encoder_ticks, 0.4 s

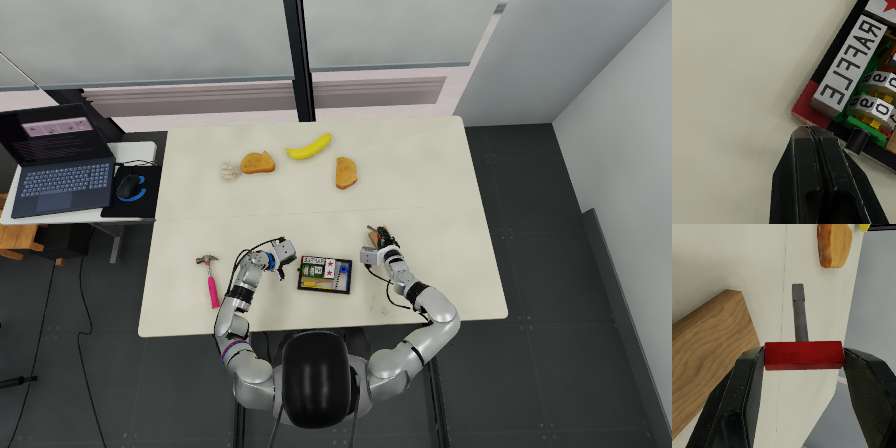R joints -61 -67 84 2 10 23 -4, 393 -196 100, 82 17 -54, 55 3 84, 44. L joints -50 35 -36 28 -12 26 -56, 349 83 57, 25 -62 -74, -93 -37 0, 0. Camera 68 -35 1104, 35 -2 -94, -7 -100 0
1351,1283,3001,2070,2160,2309,2000,44,1482,2446,1633,2369,1907,2345,1411,0

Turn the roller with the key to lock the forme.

1453,1257,2902,2068,2305,2244,2061,32,1482,2446,1633,2369,1907,2345,1411,0
